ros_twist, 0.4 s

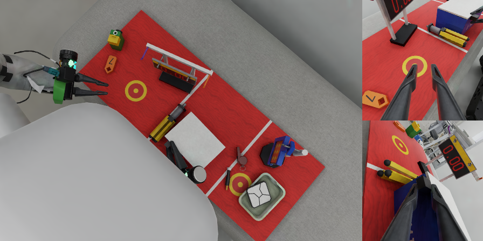R 178 36 70, 47 88 -4, 54 -25 80, 18. L 165 261 111, 60 -72 -35, -77 -63 -1, 19. Camera 168 -14 795, 11 11 -99, 69 -72 0

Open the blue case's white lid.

right_twist: {linear: {x: 0.029, y: 0.002, z: 0.112}, angular: {x: 0.06, y: 0.36, z: 0.03}}
right_gripper: {position: 0.019}
left_twist: {linear: {x: 0.000, y: 0.000, z: 0.000}, angular: {x: 0.00, y: 0.00, z: 0.00}}
left_gripper: {position: 0.019}
